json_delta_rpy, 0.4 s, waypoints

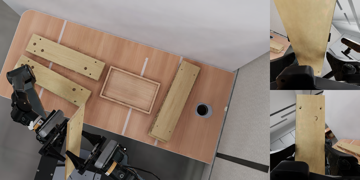R 29 -19 399, 30 95 13, 79 -16 -59, 91. L 0 5 356, -30 -95 -13, -78 16 60, 99. Camera 137 -197 1521, 12 4 -99, 33 -94 0

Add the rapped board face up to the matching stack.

{"right": {"position": {"x": 0.1, "y": 0.0, "z": 0.0}, "grip": 0.51}, "left": {"position": {"x": -0.5, "y": -1.5, "z": -1.3}, "rotation": {"roll": 0.3, "pitch": -0.7, "yaw": 0.1}, "grip": 0.96}}
